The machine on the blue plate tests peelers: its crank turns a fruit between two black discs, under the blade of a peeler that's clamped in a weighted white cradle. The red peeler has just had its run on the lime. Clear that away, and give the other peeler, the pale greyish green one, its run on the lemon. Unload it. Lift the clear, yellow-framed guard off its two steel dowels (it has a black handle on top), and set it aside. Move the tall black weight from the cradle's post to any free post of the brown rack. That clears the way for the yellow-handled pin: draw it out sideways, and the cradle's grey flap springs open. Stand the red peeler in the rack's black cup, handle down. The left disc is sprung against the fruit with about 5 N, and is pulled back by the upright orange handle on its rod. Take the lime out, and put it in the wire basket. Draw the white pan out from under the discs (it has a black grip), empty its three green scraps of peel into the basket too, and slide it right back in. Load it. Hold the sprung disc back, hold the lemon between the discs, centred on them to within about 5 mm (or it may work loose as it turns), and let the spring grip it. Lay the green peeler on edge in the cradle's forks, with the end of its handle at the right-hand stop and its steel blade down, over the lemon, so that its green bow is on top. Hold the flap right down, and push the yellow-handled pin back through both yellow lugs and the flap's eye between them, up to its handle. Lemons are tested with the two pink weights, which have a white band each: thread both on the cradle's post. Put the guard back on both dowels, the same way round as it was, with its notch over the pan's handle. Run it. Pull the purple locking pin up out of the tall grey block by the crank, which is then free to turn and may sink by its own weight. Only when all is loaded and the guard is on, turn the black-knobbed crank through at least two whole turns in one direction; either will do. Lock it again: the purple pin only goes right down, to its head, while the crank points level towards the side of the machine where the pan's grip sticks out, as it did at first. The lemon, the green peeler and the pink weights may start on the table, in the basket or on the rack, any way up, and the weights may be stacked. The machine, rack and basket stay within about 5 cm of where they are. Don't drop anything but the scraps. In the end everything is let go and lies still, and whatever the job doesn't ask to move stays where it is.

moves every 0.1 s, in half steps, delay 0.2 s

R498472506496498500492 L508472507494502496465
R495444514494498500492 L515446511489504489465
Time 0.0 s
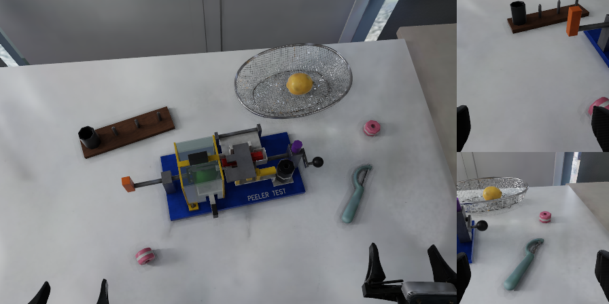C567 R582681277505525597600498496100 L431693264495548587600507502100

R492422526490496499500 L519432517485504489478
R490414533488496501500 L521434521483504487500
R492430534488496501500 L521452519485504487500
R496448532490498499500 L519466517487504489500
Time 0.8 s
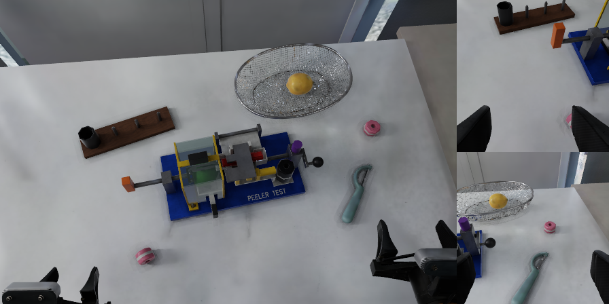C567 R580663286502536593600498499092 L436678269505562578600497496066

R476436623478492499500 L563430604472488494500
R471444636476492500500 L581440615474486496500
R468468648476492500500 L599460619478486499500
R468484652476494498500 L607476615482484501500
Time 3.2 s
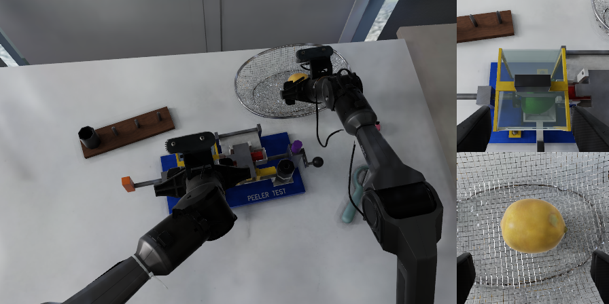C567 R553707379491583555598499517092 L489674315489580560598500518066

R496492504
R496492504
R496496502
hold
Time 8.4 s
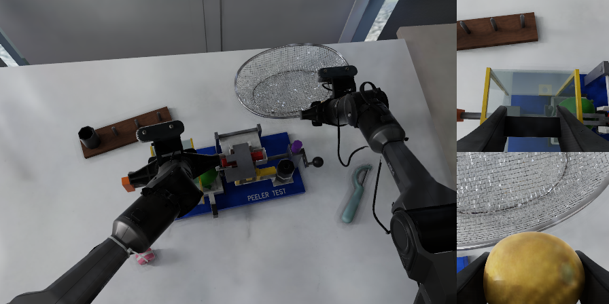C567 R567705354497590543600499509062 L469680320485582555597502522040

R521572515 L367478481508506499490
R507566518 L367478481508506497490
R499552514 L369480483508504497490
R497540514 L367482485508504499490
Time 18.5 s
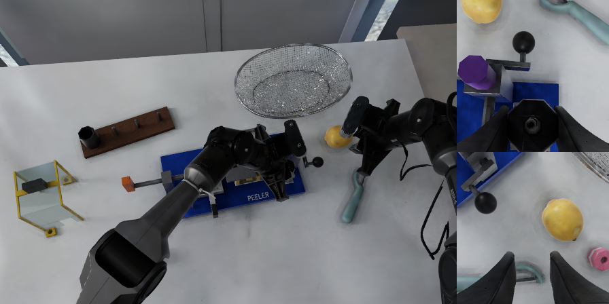C567 R574691334477593527547486587028 L536699324554583513522500402036

L500436500
L500428500
L479422509500490498490
L461418516498482500490
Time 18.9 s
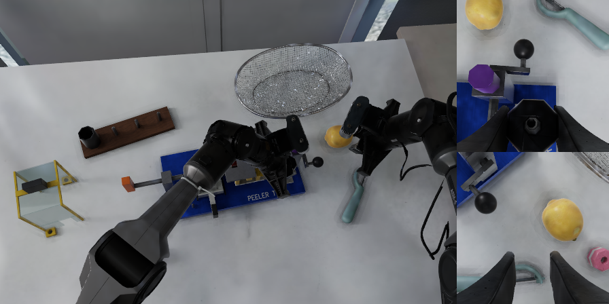C567 R574691334477593527547486587028 L536693324554583512522500402036

R479496491500490500500 L421426543500462498490
R455492481500482500500 L387438571502446496490
R421482475502466500500 L350464594504432498490
R398474469504454500500 L343484608506426496490
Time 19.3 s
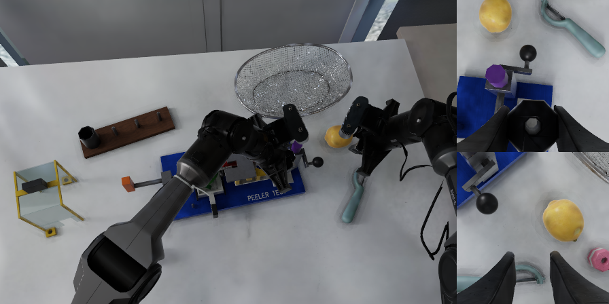C567 R572690334476593527544486589028 L528683326551584517535497406036

R376478464504442500500 L353500605508426497490
R362482459504436500500 L359506599508428495490
R366494459502438500500 L361508599508430495490
R376502462500442500500 L359512599508430495490
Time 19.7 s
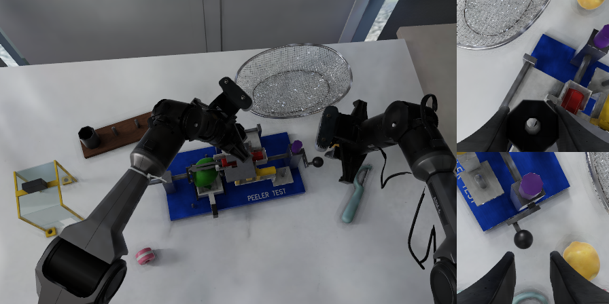C567 R553688328469593521517484597028 L503684342539585536570499428036

R404510472498452498500 L355510605512430495490
R425516479496462498500 L357512605512430495490
R449518485496474498500 L365520598510434497490
R461518487496480498500 L372522592510436497490
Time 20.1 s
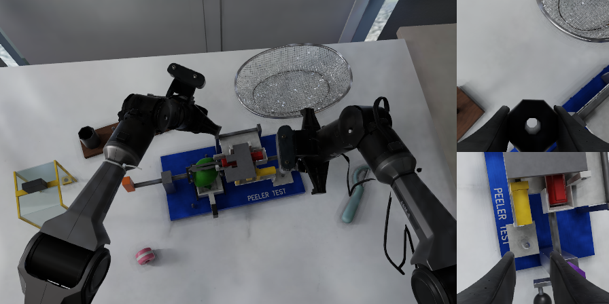C567 R535688323464593511488484598028 L480688356522584550592499460036

R478514493496488500500 L401532568508450499490
R490512495498492500500 L427542547506464498490
R498506500 L462534532508482499490
R500506502 L486520527510492497490
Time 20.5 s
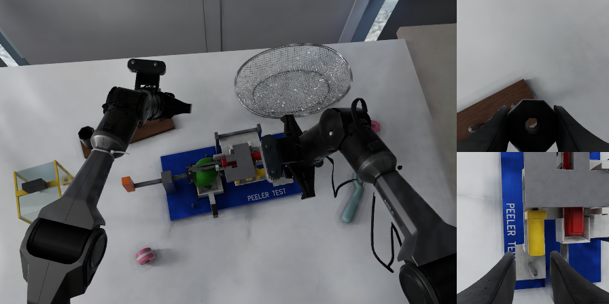C567 R530690321464593507480485597028 L461697365505585553600500490036

R500506502 L499502520510498497490
R500506502 L501492518510500499490
R500506502 L501486514510500499490
R500506502 L499486514508500499490
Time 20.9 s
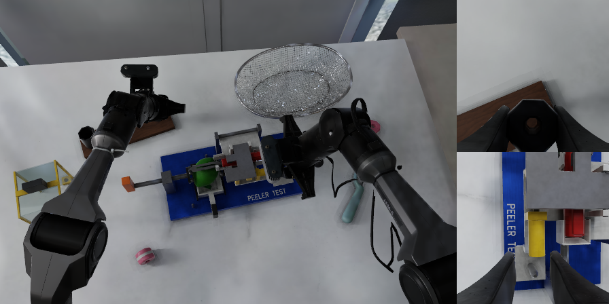C567 R530690321464593507479485597028 L460702367503585553600500494036

R500504502 L501486512508502499490
L501486512508502499490
L501486510508502499490
L502490506
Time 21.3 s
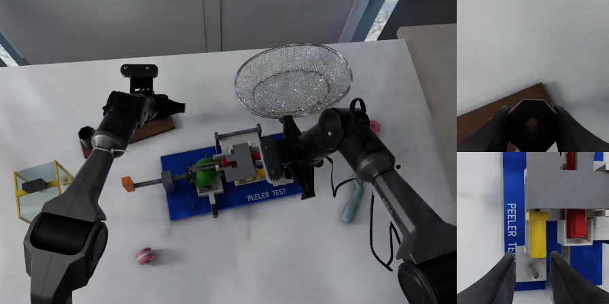C567 R530691321464593506479486597028 L460702368504584555600499494036

L500494502
L500494500
L500494500
L500494500
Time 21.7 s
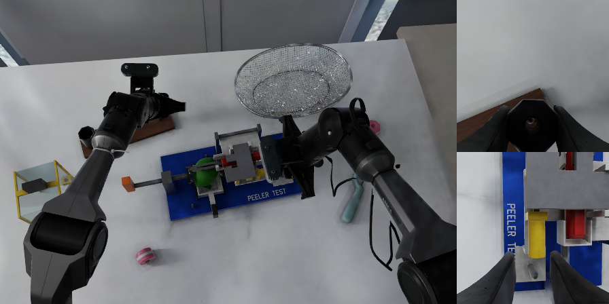C567 R530691321464593506479486597028 L460701368504583556600499493036

L500496500
hold
hold
hold
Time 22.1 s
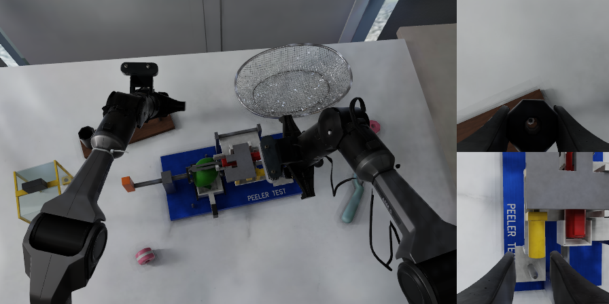C567 R530691321464593506479486597028 L460700368504582557600499493036

L500500504
L500502506
R496516498498502500500 L498508504
R490530497 L498514502498500502490
R486540499 L498520502
R484546501 L498524500
R482540505 L498526500
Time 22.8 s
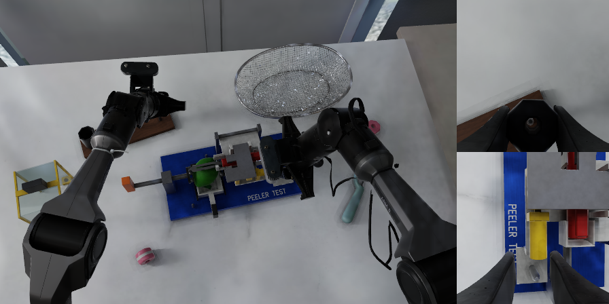C567 R530693321464593505480487597028 L460701369504582557600500493036

R482536507502502502500 L498528498
R486522505 L498532500
R490512503 L498536500
R494506500 L498538500
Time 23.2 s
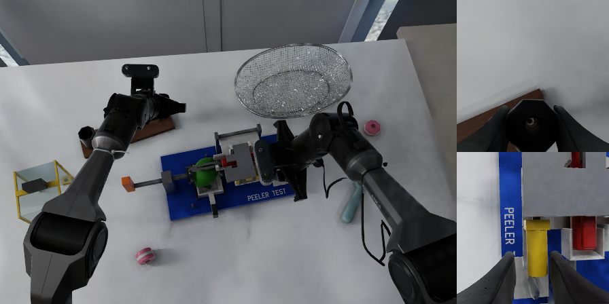C567 R527698322464593505480487597028 L460703368505582557600500493036

R496504500 L498542500
R496504500 L498544498
R496504500 L498542500
R496504500 L498534502
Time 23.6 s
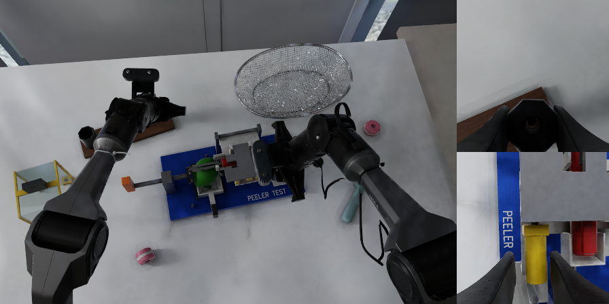C567 R527699322464593505480487597028 L460707369505582557600499493036

R498504500 L498528506
R498504500 L498520504
R498504498 L498512504
L500508504
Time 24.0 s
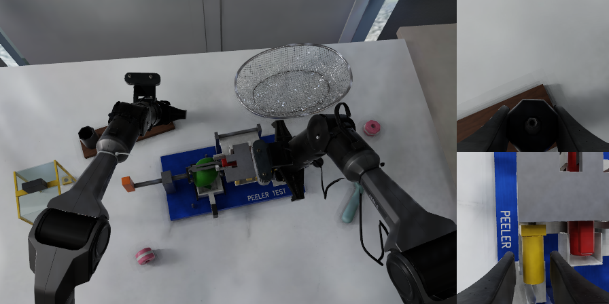C567 R527699322463593506481486597028 L460711369504583556600499493036

L500506504
L498506504
L498504504
L498504502
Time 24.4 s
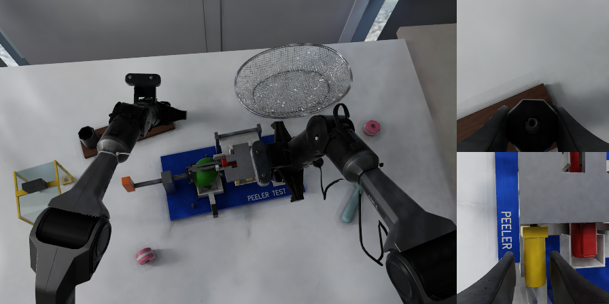C567 R527699322464593506480487597028 L460711369504583556600500493036

hold
hold
hold
hold
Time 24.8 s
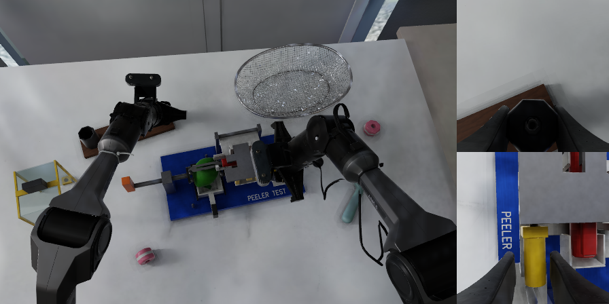C567 R527699322464593506480487597028 L460711369504583556600500493036

R500500500502498500473 L500500500502500500514
R500500500502498500473 L500500500502500500511
R502500498500500500485 L500502500500500500510
R500498498500500500485 L500504496
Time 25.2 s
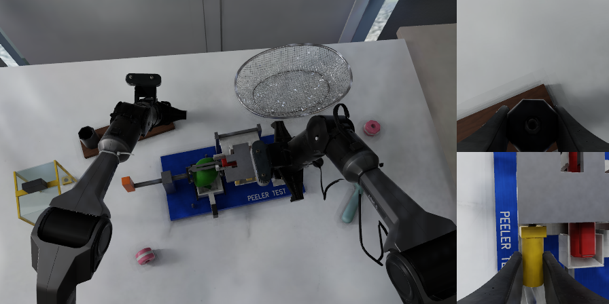C567 R527699322463593506481486597016 L460711370504582557600500493046

R500498498500500500485 L500504494
L500504496
R510502499 L499492478
R520504499498500498490 L499478458494500500500
R528504500 L504458442493490490500
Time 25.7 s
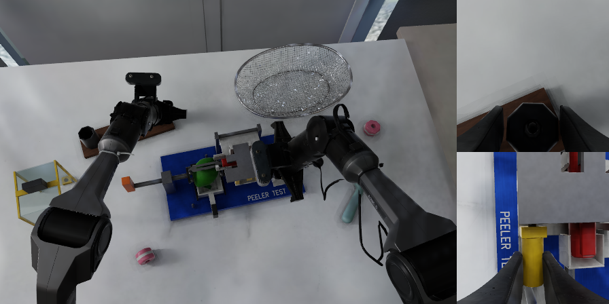C567 R527699322463593506481486597016 L459711369504582557600500493046

R538502504 L512444437491482481500
R546502505 L528450436484466465500
R550502507 L542462437479454451500
R550500507 L548476437474446442500
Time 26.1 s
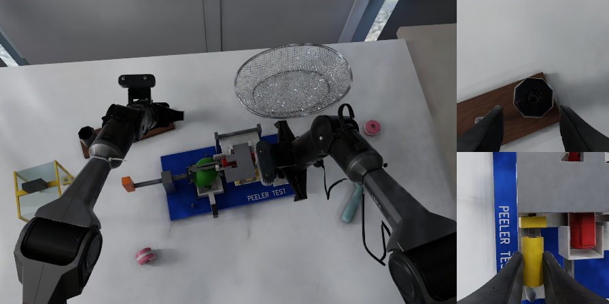C567 R530699323463593507481485597016 L460701361505583556600493501046

R550500507 L550482437470442440500
R550500507 L548484437468442440500
R550502505 L550484437466442442500
R550492495 L550486435462444443500
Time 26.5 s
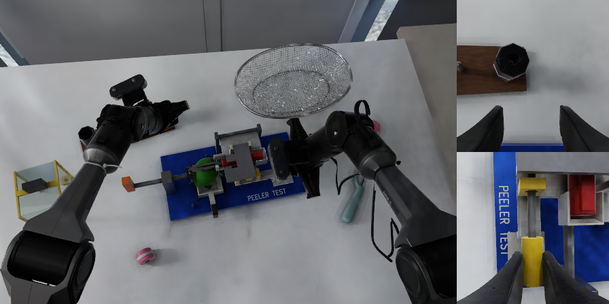C567 R537700324463593506481486597016 L467696353516586549587465534046

R551480485 L550486435460444443500
R543476461494500500490 L550490435455444445500
R534474444494500500490 L550490435453444447500
R509514418490500499490 L552492435449446449500
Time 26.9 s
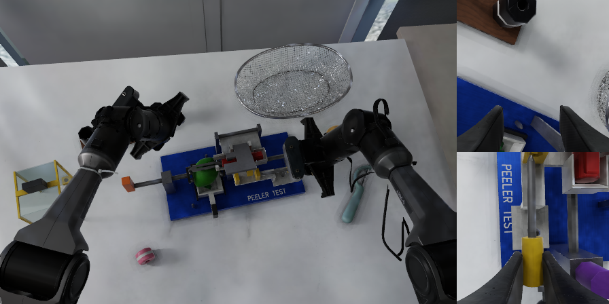C567 R544698323463593506481487597016 L475691344528587540557451566046

R488554401486500499490 L552494433447448450500
R475584392484500497490 L552496433445450454500
R467590396488498497490 L552498433443450454500
R473580420492498497490 L550500435441452458500
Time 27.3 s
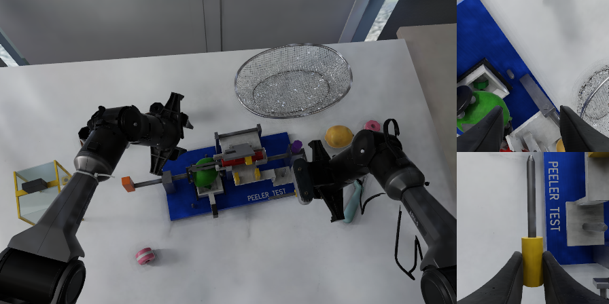C567 R544705305465593496481497598016 L482689336541587529519461590046

R480570445 L548500437440456462500
R487558477 L541500449448464469500
R494558496502500500490 L535498456458472475500
R497548510 L524500471473484484500
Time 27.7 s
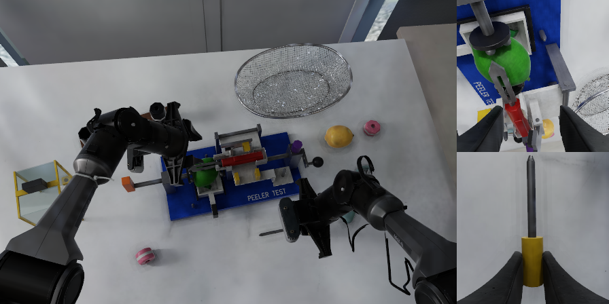C567 R540717293466594492480501598016 L489687329552583518487486598046

R497538516504500500490 L515500481485494491500
R497522512 L509502487492500495500
R497510508 L507504488494502498500
R498504504 L505504488494502498500
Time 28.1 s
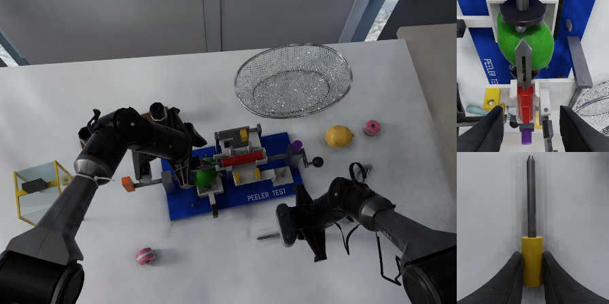C567 R540724294466594494480499598016 L491687327556581515480496598046

R500504502 L505504488494502498500
L505504488494502498500
L505504490
L503504492
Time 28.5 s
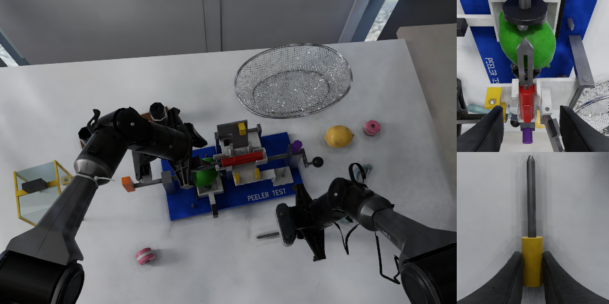C567 R540724295466594494481499598016 L492686326557581514480497598046

L502504496
L500504498
hold
hold
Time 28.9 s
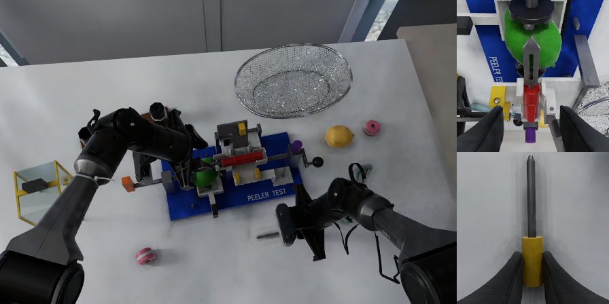C567 R540724295466594494480499598016 L492687326557581513480498598046

L500502500500500500486
L500502500500500500486
L500502500500500500492
hold
hold
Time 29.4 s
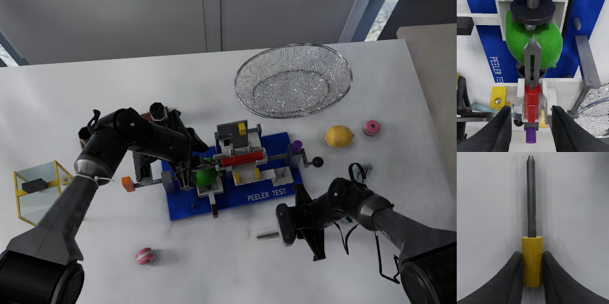C567 R540724295466594494480499598016 L492687325557581513480499598033

hold
L500516498
L500532496498498502500
L500540498
L500540504
L500538506
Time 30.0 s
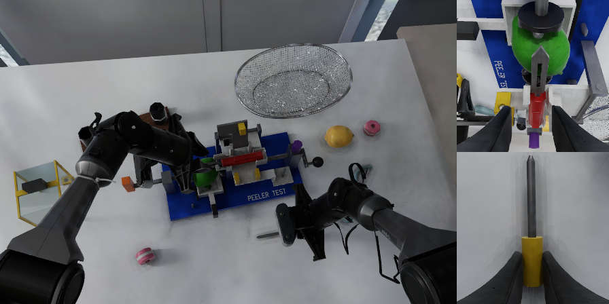C567 R540724295466594494480499598016 L492690324557582511480501598033

L499538508
L499530510
L501524512504500500500
L501514512
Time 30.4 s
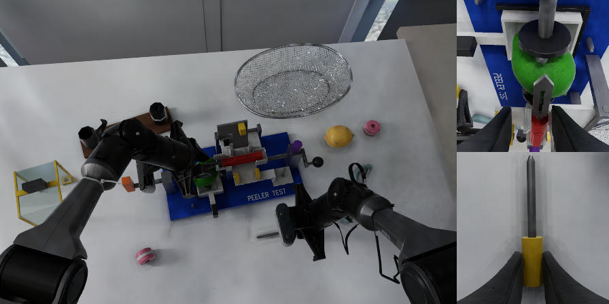C567 R540724295466594494480499598016 L492696324557582511480501598033

L499506510
L500502506
L500500506
L500500506
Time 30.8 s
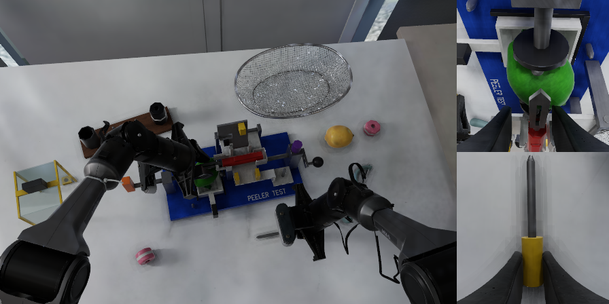C567 R540724295466594494480499598016 L492698324557582511480501598033

L500500506
L500500506
hold
hold
hold
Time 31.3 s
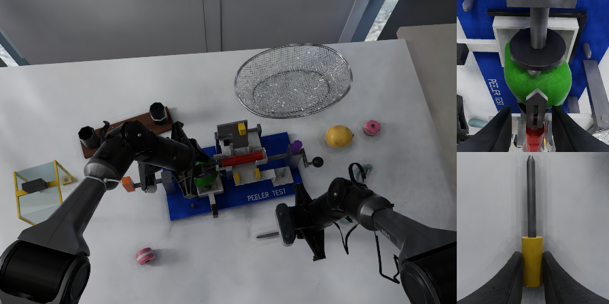C567 R540724295466594494480499598016 L492698325557582512480500598033

hold
R500500500500500500540 L500500500502500498467
R500500500500500500540 L500500500502500498467
R500496502500500500540 L500500500500500500482
R500498494498498500535 L498500498498500500488
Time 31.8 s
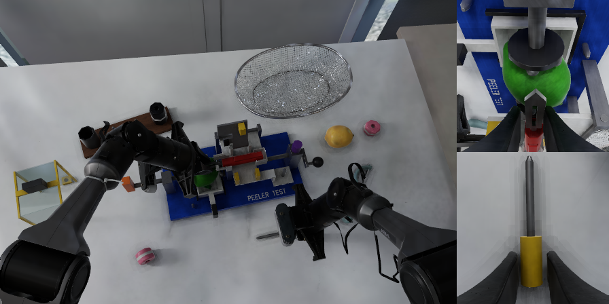C567 R540724296466594495481498598043 L492698325557581513480499598013

R501498492498498500521 L498500498498500500488
R501498492498498500509 L498500500500500500488
R501500492
R501500492
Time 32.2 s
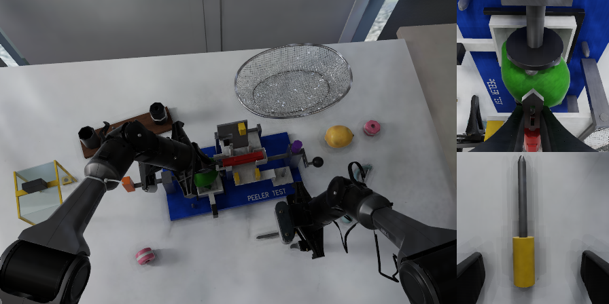C567 R540724296466594496481498598078 L492698325557581513480499598013

R500498494
R500498496
L500482502
L500462504502500500490
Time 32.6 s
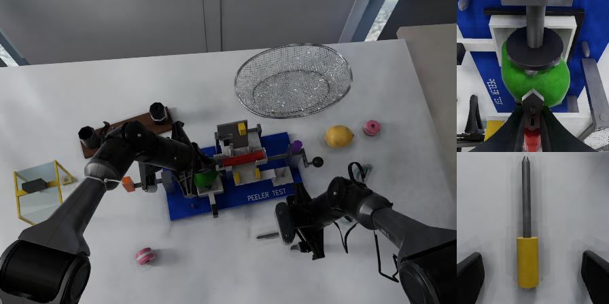C567 R540724295465594494481499598078 L492698325557581513480499598013

R508474507 L500444504
R517450513 L500430502
R515422515506498496500 L489418489506504504490
R511404523512498495500 L477412476507504510490
